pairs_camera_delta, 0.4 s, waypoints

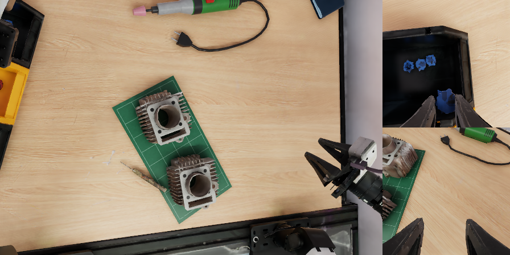R 270 49 619, -67 -59 45, 72 -64 25, 41. L -341 -171 513, -17 -38 91, 89 34 31, 18. Camera 714, 33 -1 -94

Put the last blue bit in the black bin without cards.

R: position x=+0 y=+0 z=+0 rotation rx=+0.0 ry=-0.1 rz=-0.1 grip=+1 | L: position x=-34 y=-33 z=+17 rotation rx=-1.5 ry=+1.1 rz=-0.3 grip=-4
